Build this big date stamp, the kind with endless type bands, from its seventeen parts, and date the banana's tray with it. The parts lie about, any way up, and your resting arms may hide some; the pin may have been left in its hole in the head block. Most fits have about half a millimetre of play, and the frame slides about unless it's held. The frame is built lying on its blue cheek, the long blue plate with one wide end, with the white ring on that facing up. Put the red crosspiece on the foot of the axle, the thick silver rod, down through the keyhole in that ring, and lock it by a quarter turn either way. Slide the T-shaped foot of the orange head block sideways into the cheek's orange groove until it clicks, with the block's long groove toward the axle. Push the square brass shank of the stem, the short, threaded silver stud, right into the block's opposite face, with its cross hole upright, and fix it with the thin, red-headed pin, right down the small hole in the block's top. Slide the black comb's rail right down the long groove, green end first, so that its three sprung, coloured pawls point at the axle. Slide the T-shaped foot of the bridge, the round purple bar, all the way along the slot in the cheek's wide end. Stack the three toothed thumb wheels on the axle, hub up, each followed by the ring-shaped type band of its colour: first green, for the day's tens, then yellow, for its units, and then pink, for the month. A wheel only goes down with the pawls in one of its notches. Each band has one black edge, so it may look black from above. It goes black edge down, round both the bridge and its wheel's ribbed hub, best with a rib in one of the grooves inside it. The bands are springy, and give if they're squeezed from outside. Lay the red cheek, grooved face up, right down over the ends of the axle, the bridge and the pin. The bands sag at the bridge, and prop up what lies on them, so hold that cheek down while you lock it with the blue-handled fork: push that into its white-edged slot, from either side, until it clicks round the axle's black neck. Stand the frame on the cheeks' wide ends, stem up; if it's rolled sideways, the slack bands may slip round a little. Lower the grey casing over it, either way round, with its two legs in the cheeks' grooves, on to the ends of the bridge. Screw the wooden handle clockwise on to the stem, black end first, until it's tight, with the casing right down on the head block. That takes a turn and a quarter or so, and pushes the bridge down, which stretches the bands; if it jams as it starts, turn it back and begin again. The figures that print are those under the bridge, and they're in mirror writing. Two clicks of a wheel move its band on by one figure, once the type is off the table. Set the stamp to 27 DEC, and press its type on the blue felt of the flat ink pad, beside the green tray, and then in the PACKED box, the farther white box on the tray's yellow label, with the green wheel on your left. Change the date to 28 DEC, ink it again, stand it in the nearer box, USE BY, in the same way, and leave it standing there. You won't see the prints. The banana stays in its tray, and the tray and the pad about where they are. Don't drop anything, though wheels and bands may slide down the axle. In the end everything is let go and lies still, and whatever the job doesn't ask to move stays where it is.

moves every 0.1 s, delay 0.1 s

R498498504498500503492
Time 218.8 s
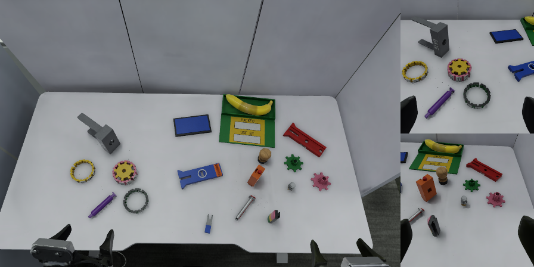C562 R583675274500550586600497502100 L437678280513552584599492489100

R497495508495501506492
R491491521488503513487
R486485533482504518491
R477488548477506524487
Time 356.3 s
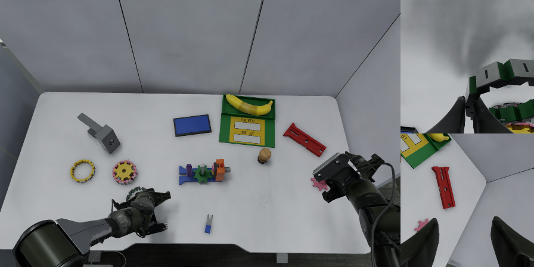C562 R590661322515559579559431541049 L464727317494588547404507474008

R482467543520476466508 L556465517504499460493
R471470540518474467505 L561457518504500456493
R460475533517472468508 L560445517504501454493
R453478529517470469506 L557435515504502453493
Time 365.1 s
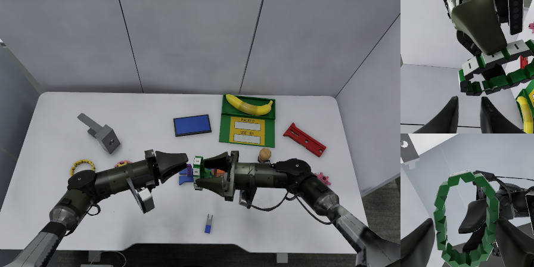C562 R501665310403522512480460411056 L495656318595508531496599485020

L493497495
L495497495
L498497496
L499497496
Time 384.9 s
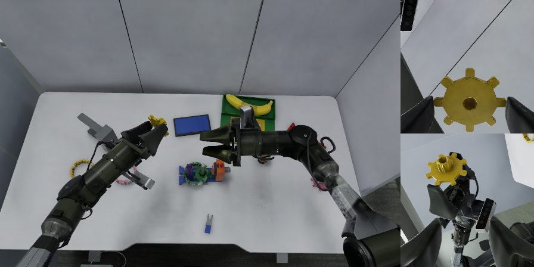C562 R503653324401514502513594468043 L480648335569504572442563552067

L533504467519524516490
L526505471516520513490
L516504480511513509490
L510502487508508505490
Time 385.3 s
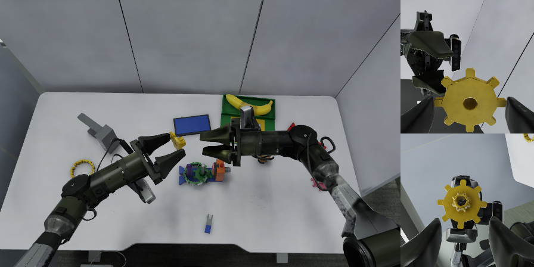C562 R502653324401514502513594468043 L492650322587504550453537580067

L504501495504504502490
hold
hold
L498498502
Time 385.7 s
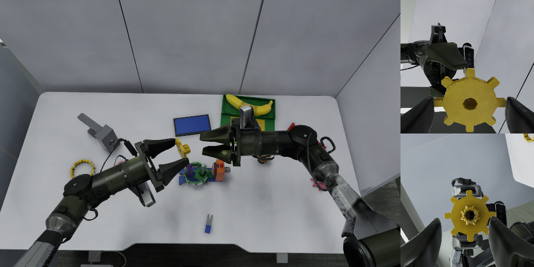C562 R502653324401514502513594468043 L493651320589504545456534583067

L498498503
L498498503
L498498503
L498498503
R498501500 L499498502
R496502499 L499498502
R490504499500501501500 L499498502
R486505499 L499498501
R486506500 L500498501
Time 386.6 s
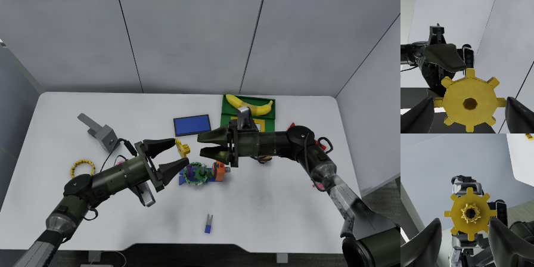C562 R500653323401513501512594469043 L493651320589505546455534583067

R488507501 L500498500
R490506502 L500498500
R491506502498502500500
R491505502
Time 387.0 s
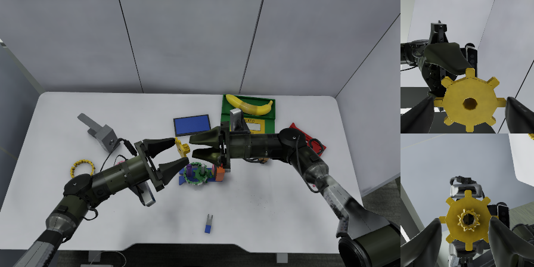C562 R496654322401513502512594469043 L493651321589505546455534583067

R494503503
R495503503
R494503503
R495502503
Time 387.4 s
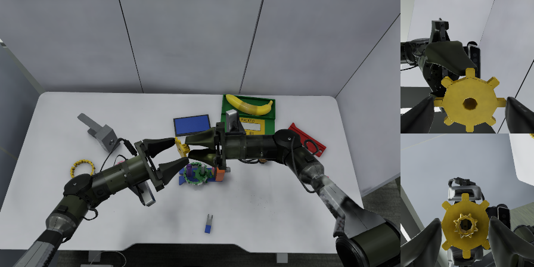C562 R493655322401513502511594468043 L493651321589505546455534583067

R497501503
R499501503500501500460
R500501503500501500460
R500500503500501500473
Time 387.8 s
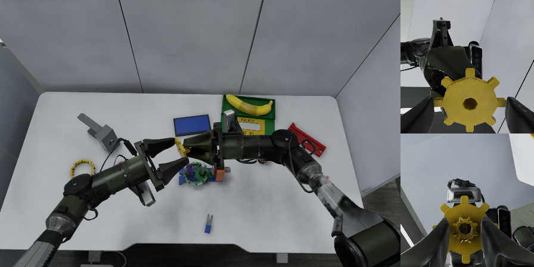C562 R493655322401513502511594467026 L493651321589505546455534583067

R500501502500501500479
R500501502500501500479
R501501502500501500479
R501501502
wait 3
L500500500500500500514
L500500500500500500514
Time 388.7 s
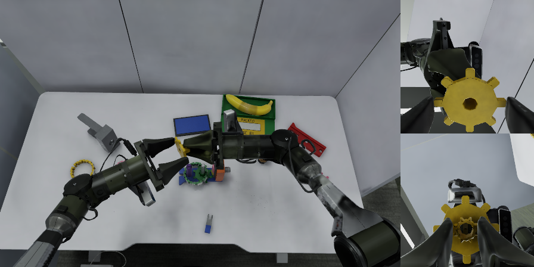C562 R492655323401512502511594468023 L493651321588505546455534583068

L500500500500500500512
R500500497
R500499496
R500499496
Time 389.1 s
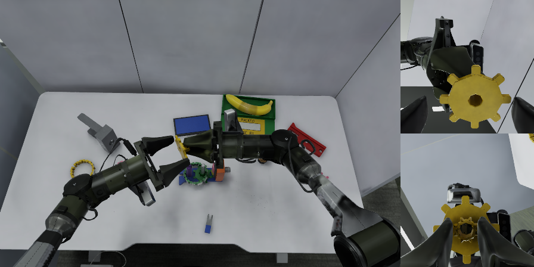C562 R493655324401513504511594468023 L493650321588504547455534583079

R500499497
R500499497
R500499497
R500499498 L497500498
L493500496
R500500499501500499490 L485499493499499500500
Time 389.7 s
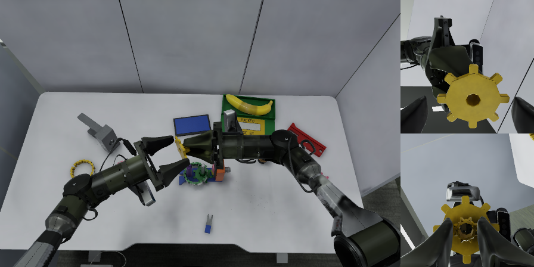C562 R492655323401512503511594467023 L492650321588504547454534582079

R500501499 L479500489499499500500
R500511499507498494490 L472496500496492496500
R499520499512497490490 L468492512494485493500
R500535500522494483490 L465488525492479489500
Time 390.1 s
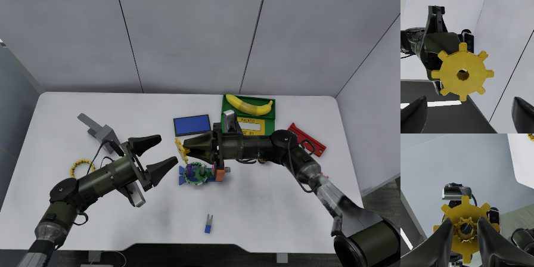C562 R493657323401515502514594470023 L484647321585502553450536579079

R500546502529492478490 L462485534490474486500
R502553505534489475490 L453485538488469482500
R505555507536487474490 L446485540486465479500
R510555511539484472490 L441488534484465477500
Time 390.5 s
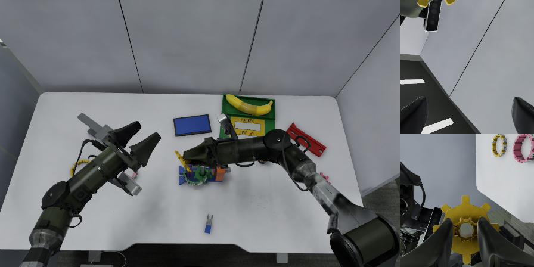C562 R493670322407537498537593499023 L471643333566498575436552557079

R513555515542481471490 L440493528483466475500
R515549518542479473490 L444502518480469473500
R516544521540479475490 L448510512479471472500
R517537523538478476490 L455517503477474470500
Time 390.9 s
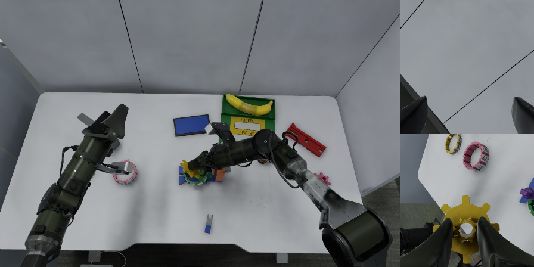C562 R498687324424565500558568545023 L451641343532502595438576519079

R516532525537478477490 L460522498477476469500
R515526527535478479490 L465524491478477468500
R514522527532478480490 L467525487479476467500
R511517525527481483490 L470526481480475467500
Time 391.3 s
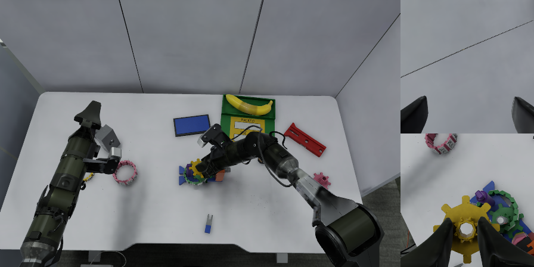C562 R504698329442581508554532578023 L437648343508522597467593482079

R509512522524483486490 L470526478481473467500
R504510517518488490490 L476528472480473469500
R500508513513492494490 L484530468479475470500
R497508509508496497490 L496530466479479470500
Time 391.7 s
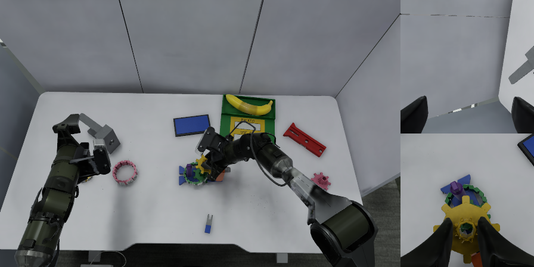C562 R507703334453587515540505591023 L425658334489547588515588454079

R496508506505499499490 L505530465480483471500
R497507505504500500490 L515528463479486471500
R498506505503500500490 L522527461479488470500
R498504505 L525522464481491473500
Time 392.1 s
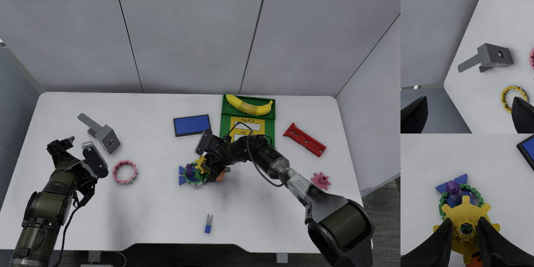C562 R507705334454587517539503592023 L426667324491567574546568443079

R498502505 L525517468483493477500
R498500505 L519511477488496484500
R498500505 L513506484492497490500
R498500505 L507503492496499495500
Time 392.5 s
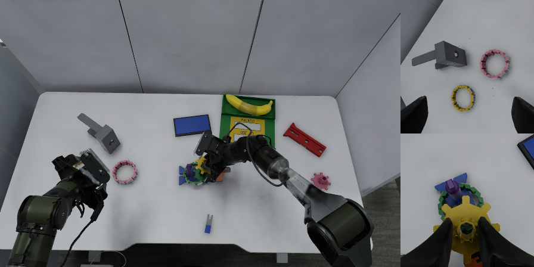C562 R507706334454587517538503592023 L433673314504580560564544437079

R498500505 L503501496
R498500504
R498500502
hold
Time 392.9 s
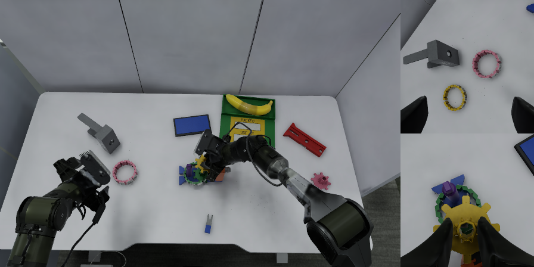C562 R507706335454587518539501592023 L434674312506581558566541437079

hold
hold
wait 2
R498502499499500498490
R496504498499500497490
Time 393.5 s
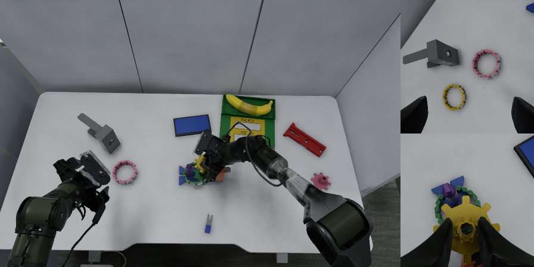C562 R506706335454587519538501592023 L434674312506581558566541437079

R497503498499500497490
R499502499
R500503500
R500503500
